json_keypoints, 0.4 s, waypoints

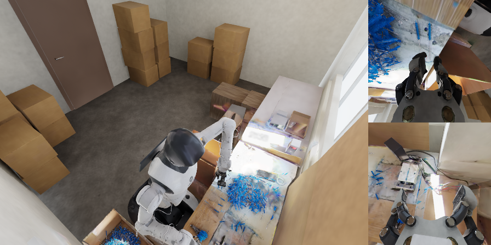R 463 -249 195, 82 12 -57, 14 -99 0, 120. L 217 354 65, -1 0 -100, -94 -34 1, 17. Camera 426 -495 1540, -41 59 -69, 82 58 0
{"right": {"points": [364.9, -263.2, 262.6, 452.9, -180.0, 194.5, 472.7, -318.8, 194.9]}, "left": {"points": [218.8, 353.8, 185.0, 200.0, 348.0, 65.2, 234.9, 360.7, 64.9]}}

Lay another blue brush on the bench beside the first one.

{"left": {"points": [220.4, 352.6, 212.9, 202.6, 346.0, 92.9, 238.0, 359.1, 92.8]}}
